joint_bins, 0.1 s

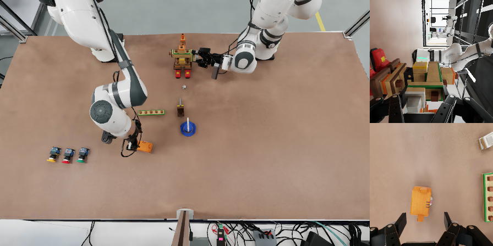R joints 44 37 -22 -91 20 127 109, 627 -218 126, 0 4 -100, -100 8 0, 71. L joints -35 24 -11 -156 -119 96 91, 133 53 142, -25 -97 0, 1 -1 100, 63. Camera 826 28 928, -33 -2 -94, 0 100 -2

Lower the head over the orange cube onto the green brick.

129 131 126 131 128 126 137 204 128 128 128 128 128 128 128 66
